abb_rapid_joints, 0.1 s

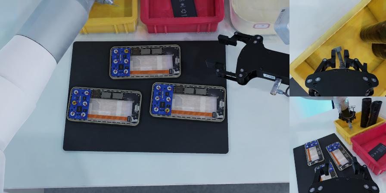R joints 41 58 -58 -100 59 8 29, 467 -70 177, 39 88 -28, 90 -42 -7, 46. L joints -73 11 74 -39 -127 6 70, 670 230 70, 43 32 -84, 76 -64 14, 16. Camera 154 -1 861, 32 9 -94, 4 -100 -8
T_ROB_R: MoveAbsJ [41.0,57.5,-57.8,-99.5,59.0,7.7,29.2], vmax, fine, tool0;
T_ROB_R: g_MoveTo 46.1;
T_ROB_L: MoveAbsJ [-73.4,10.7,74.1,-38.9,-126.7,5.8,70.0], vmax, fine, tool0;
T_ROB_L: g_MoveTo 16.4;

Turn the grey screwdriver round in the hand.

T_ROB_R: MoveAbsJ [39.6,55.0,-57.4,-96.4,63.2,6.5,30.8], vmax, fine, tool0;
T_ROB_R: g_MoveTo 45.2;
T_ROB_L: MoveAbsJ [-76.8,14.3,74.2,-46.8,-128.0,13.7,75.1], vmax, fine, tool0;
T_ROB_L: g_MoveTo 0.0;
